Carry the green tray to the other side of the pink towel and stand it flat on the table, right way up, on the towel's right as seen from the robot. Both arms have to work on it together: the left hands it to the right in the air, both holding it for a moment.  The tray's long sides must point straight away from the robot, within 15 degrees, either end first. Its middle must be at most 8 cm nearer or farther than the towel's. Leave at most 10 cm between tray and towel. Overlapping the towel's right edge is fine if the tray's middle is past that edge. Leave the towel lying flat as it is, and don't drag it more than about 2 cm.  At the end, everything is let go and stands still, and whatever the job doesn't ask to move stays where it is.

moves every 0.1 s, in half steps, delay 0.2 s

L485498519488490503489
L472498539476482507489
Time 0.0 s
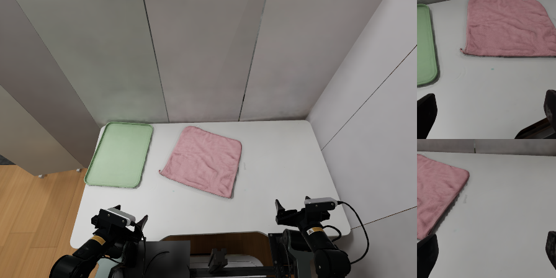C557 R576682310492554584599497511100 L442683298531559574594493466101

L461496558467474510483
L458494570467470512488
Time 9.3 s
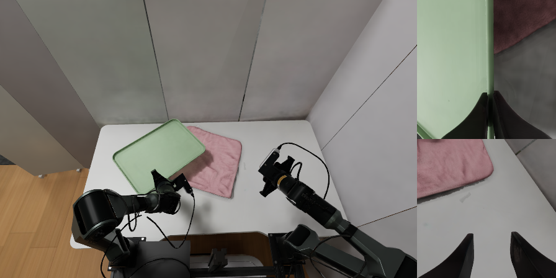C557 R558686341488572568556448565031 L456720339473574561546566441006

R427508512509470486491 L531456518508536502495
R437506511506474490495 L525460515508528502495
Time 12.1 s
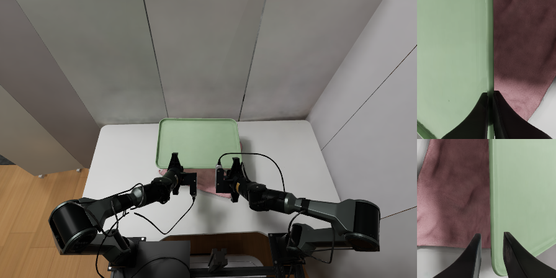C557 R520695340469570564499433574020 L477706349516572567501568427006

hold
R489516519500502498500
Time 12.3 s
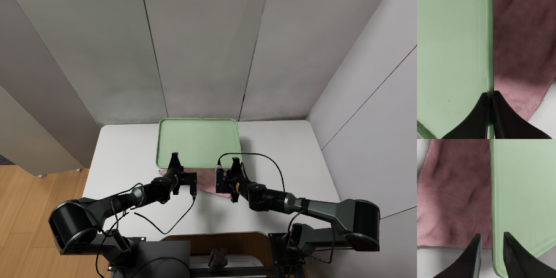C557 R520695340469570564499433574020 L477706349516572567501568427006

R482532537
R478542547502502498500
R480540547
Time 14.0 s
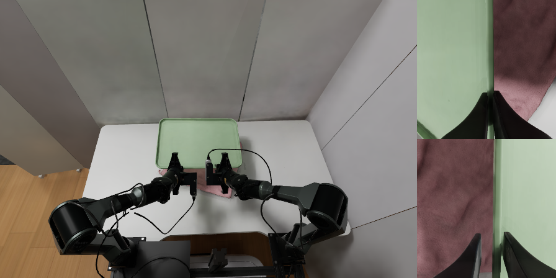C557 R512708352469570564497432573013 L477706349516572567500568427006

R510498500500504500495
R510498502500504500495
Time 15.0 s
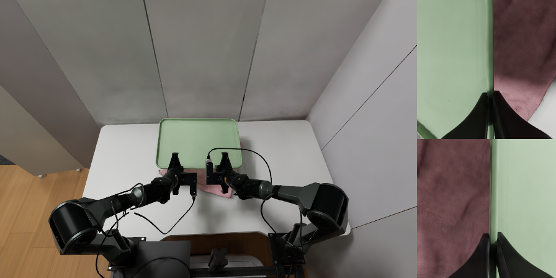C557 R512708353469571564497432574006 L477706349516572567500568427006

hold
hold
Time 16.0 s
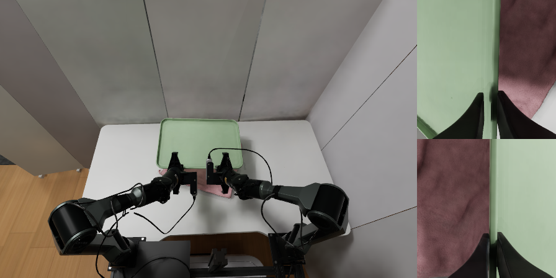C557 R513709352470572563499433575006 L477704350517571568504569427022

R490486507506494500495 L500514492498506508500
R490488505504496502495 L496514494498504506500
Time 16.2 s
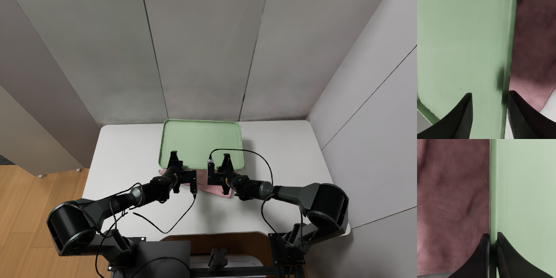C557 R514710352472572563500434575006 L477704350517571569505569428034

R492490504 L498514494498504506500
R492490504 L493494474
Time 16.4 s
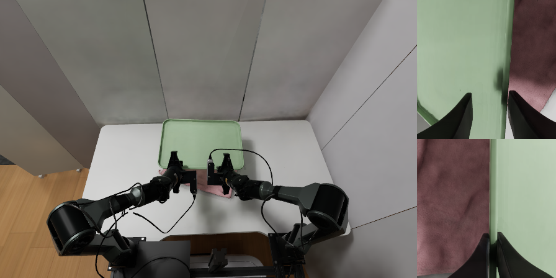C557 R514710352471572564499433575006 L477704350517571569504569428034

R492492504 L490470455
R506500494502510500495 L481450443
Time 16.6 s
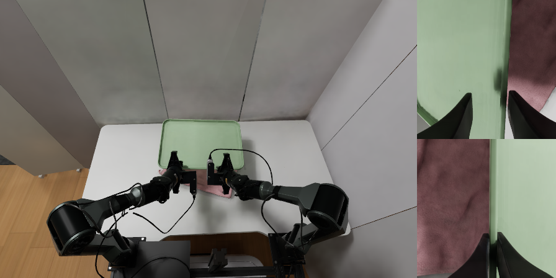C557 R514710352471572564499433574006 L477704350517571569503569428034

R521508487502520500495 L471442438
R533514482500530498495 L465446440
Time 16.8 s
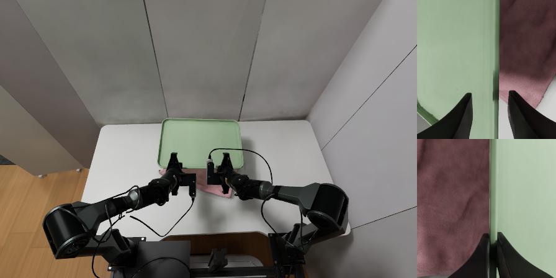C557 R514709352471571564499433574006 L476701346517571568500569428034

R547522480498538496495 L453452444
R553526479498544494495 L443456447
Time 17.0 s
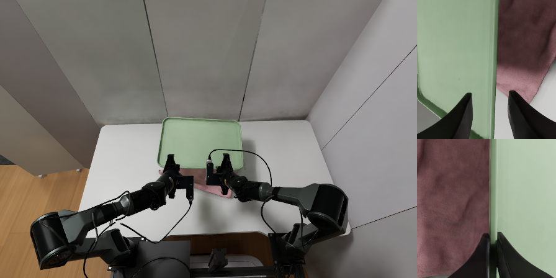C557 R514709351473570566502432573006 L474696342517571569500569428034

R549526482498540494495 L450468457
R553530483498544494495 L456476468
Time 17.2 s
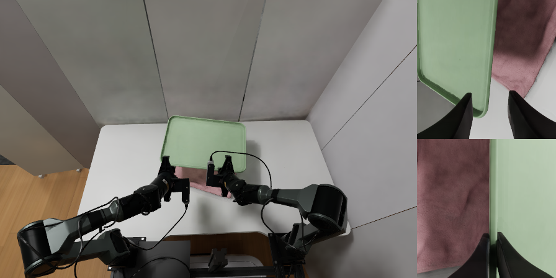C557 R515709350477570568507432573006 L472693338516571569501570428034

R559530483498548494495 L459482474
R563532485498552492495 L473490483
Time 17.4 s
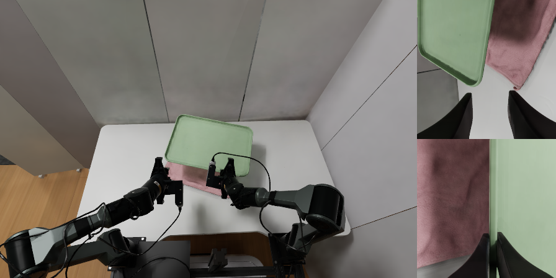C557 R518710349485570569514432572006 L466689335515571569501569428034

R567530489498556492495 L485496489
R564526495500556494495 L494502494
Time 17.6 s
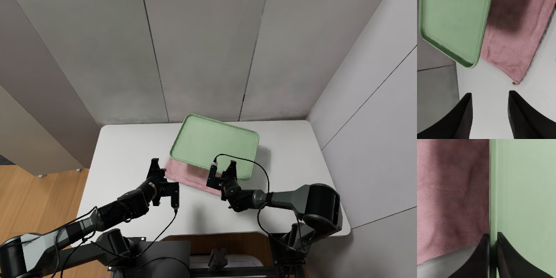C557 R522713347495571570523433570006 L463687332516571568500569428034

R562524499500556494495 L496502496
R562524503502556494495 L496500498
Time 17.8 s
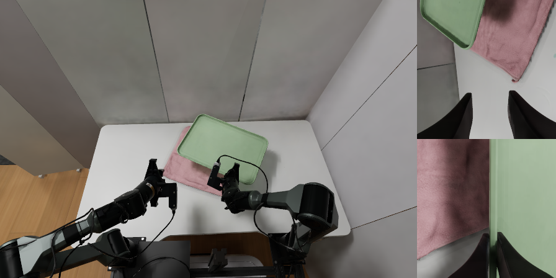C557 R527715347505572569532433567006 L462687332516571568500569428034

R564526507502558492495 L496500498
R570526511502558492495
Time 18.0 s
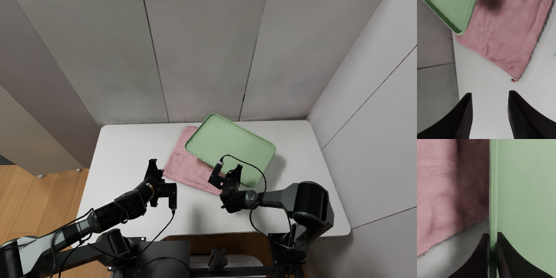C557 R530717347515572568542434562006 L462687332516572568500569428034

R573524516500558492495
R577524518500558492495
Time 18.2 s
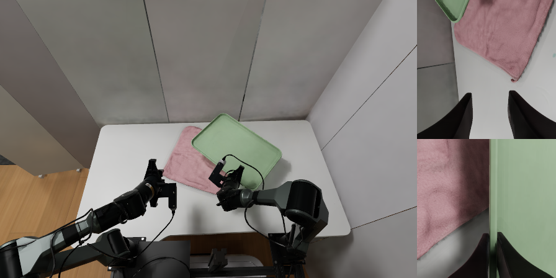C557 R533719347523572565550434556006 L462687332516572568500569427034

R577526520500558490495
R579528522498558492495
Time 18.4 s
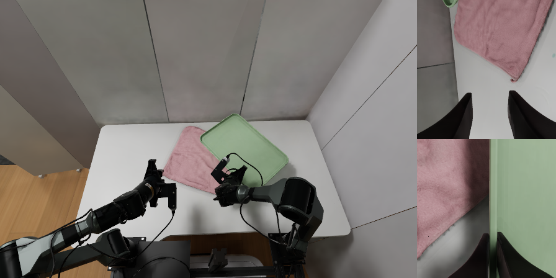C557 R537721349532573561558434548006 L462687332516572568500569427034

R581528524496556492495
R583530526496556494495
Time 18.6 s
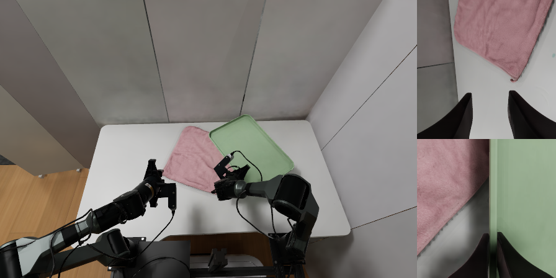C557 R541723352540573555565435540006 L462687332516572568501569427034

R585530528496556494495
R589532528496556494495
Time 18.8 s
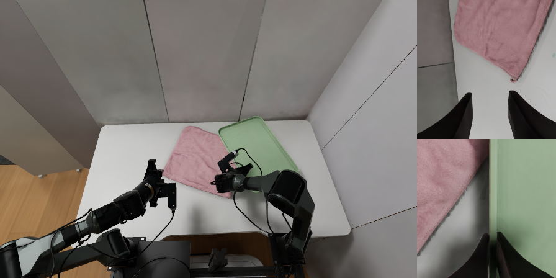C557 R545726355546574548571436531006 L462687332516572568501569427034

R589532528496556492495
R571524514495540490495
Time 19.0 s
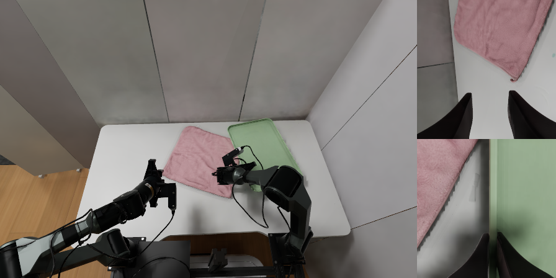C557 R550728359551575541575438521006 L462687332516572568501569427034

R550534497494524494495
R533542484494512498495
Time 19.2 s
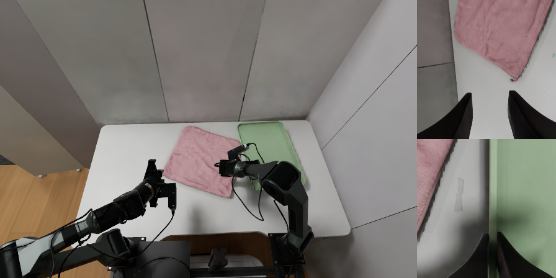C557 R555731362556576534578438510006 L462687332516572568501569427034

R523548483494506500495
R523548481494504500495
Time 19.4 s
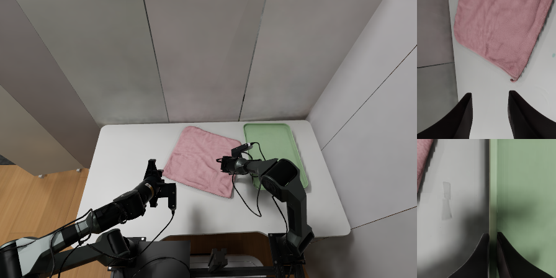C557 R558732363557576530578438507006 L462687332516572568501569427034

R525542481494504498495
R527534481494504496495
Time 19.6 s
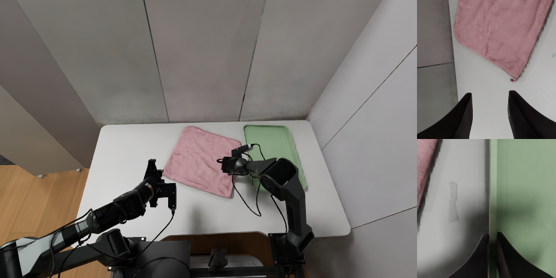C557 R557736363555578530581441506006 L462687332516572568501569427034

R525532481496504498495
R523534479494504500495
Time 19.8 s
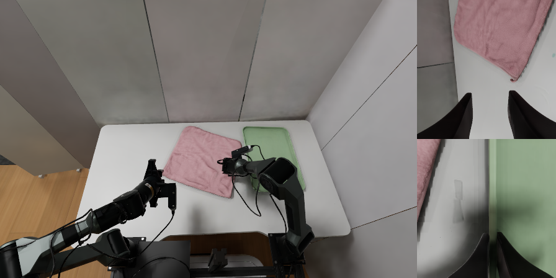C557 R558738363554579530581442506006 L462687332516572568501569427034

R521536479494504502495
R517540479494504502495
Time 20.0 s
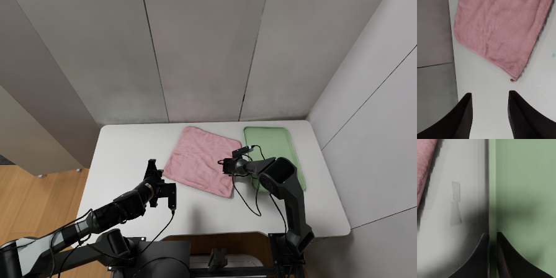C557 R559739364554578530581442506006 L462687332516572568501569427034

R515544477494504504495
R513540477492506504495
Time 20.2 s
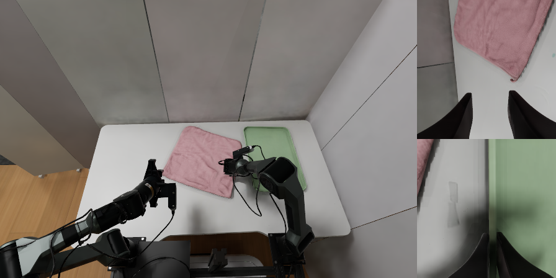C557 R560739364554578531581441506006 L462687332516572568501569427034

R511536477492506504495
R509534476494506504495
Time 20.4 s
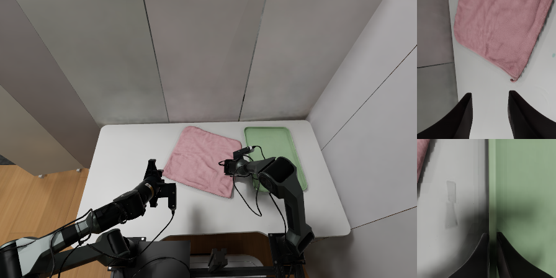C557 R560740364555578531580441506006 L462687332516572568501569427034

R507534476494506504495
R507534476494506504495
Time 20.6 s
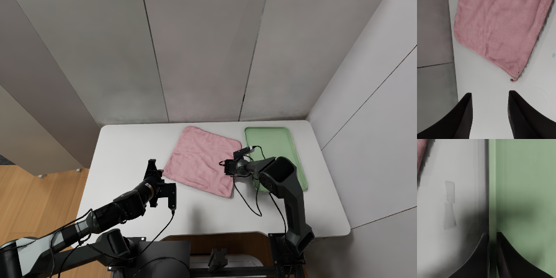C557 R561740364555577531580440506006 L462687332516572568501569427034

R507532476494506506495
R507528478494506506495
R503522482496506506495
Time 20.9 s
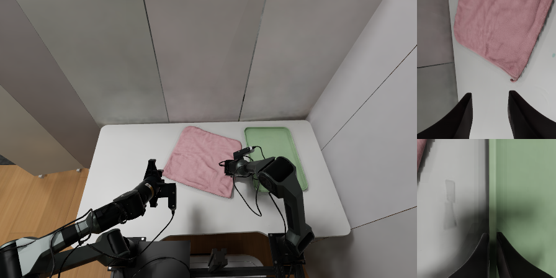C557 R561741364555577531580440507006 L462687332516572568501569427034

R501516486498508504495
R501510488498508502494
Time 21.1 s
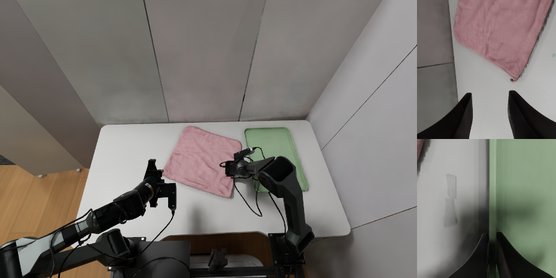C557 R561743363555578530580441508006 L462687332516572568501569427034

R500508490498506502494
R500508490498506502494
